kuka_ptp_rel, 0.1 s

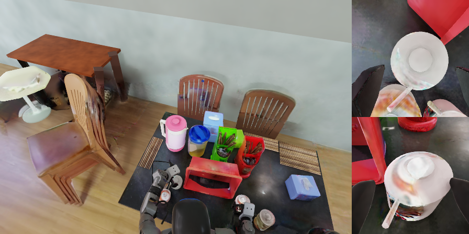R joints 24 -33 -13 -5 40 3 2, 208 -339 68, 88 -21 -43, -24 -97 -1, 80. L joints -56 19 -22 30 16 44 -62, 353 40 84, 23 -50 -83, -90 -44 2, 75. Camera -111 69 1151, 67 -4 -74, -4 -100 2

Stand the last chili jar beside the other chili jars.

R: PTP_REL {A1 -3.43, A2 0.53, A3 0.75, A4 5.07, A5 -1.18, A6 -1.40, A7 1.24}
R: GRIP(73.4)
L: PTP_REL {A1 0.01, A2 -1.31, A3 4.28, A4 2.21, A5 -2.00, A6 -0.22, A7 1.57}
L: GRIP(68.7)
